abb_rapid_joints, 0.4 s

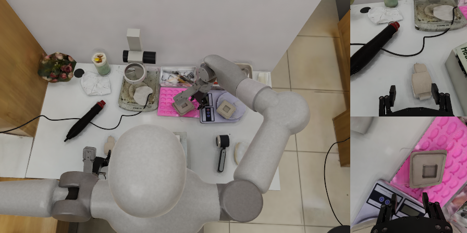R joints 96 27 -126 -73 28 -3 61, 453 -135 86, -11 14 -98, 79 61 0, 46. L joints 12 84 80 -133 -39 -32 63, 205 271 77, 82 -3 -57, -4 -100 -2, 65. Camera -46 -40 1261, 34 0 -94, 4 -100 1
T_ROB_R: MoveAbsJ [96.5,26.8,-125.5,-73.4,27.6,-2.9,60.8], vmax, fine, tool0;
T_ROB_R: g_MoveTo 45.8;
T_ROB_L: MoveAbsJ [12.2,84.4,79.7,-133.0,-38.7,-31.7,62.6], vmax, fine, tool0;
T_ROB_L: g_MoveTo 65.0;

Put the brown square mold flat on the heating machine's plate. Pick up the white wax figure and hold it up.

T_ROB_R: MoveAbsJ [95.7,24.4,-124.7,-73.8,29.1,1.8,59.8], vmax, fine, tool0;
T_ROB_R: g_MoveTo 46.4;
T_ROB_L: MoveAbsJ [14.6,76.7,81.2,-132.4,-32.0,-29.7,71.2], vmax, fine, tool0;
T_ROB_L: g_MoveTo 66.2;
